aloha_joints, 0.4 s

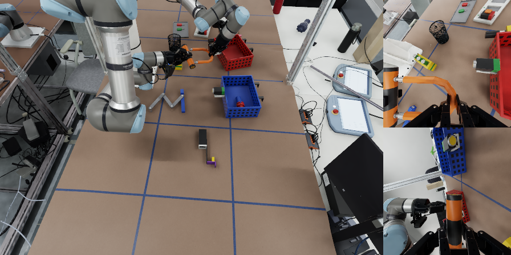R joints -1 -66 91 -7 33 130, 343 -40 184, 83 50 -25, -37 14 -92, 35. L joints -40 -157 -64 -62 -132 -164, 475 37 147, -42 14 -90, 82 49 -30, 16. Camera 416 -1124 1014, -3 58 -82, 100 6 1
[-0.690, -2.733, -1.123, -1.090, -2.303, -2.866, 0.19, -0.013, -1.146, 1.583, -0.124, 0.568, 2.264, 0.40]

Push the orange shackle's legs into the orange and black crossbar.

[-0.672, -2.729, -1.158, -1.073, -2.301, -2.887, 0.00, -0.012, -1.146, 1.583, -0.125, 0.568, 2.264, 0.00]
